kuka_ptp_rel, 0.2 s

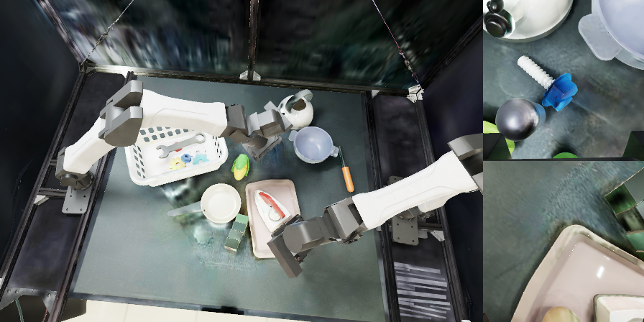R joints 28 99 55 -20 5 -20, -109 -149 28, -10 43 -90, 75 62 22, 39. L joints 9 138 113 -37 -13 -24, 145 -43 17, 33 -38 -86, -76 -65 0, 30. Camera -259 -10 832, 41 2 -91, 9 -100 2

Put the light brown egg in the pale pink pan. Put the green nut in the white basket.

R: PTP_REL {A1 2.20, A2 -4.51, A3 -0.18, A4 -3.11, A5 1.07, A6 1.61}
R: GRIP(32.6)
L: PTP_REL {A1 -0.30, A2 -4.10, A3 -0.22, A4 -1.15, A5 0.01, A6 -0.36}
L: GRIP(25.2)
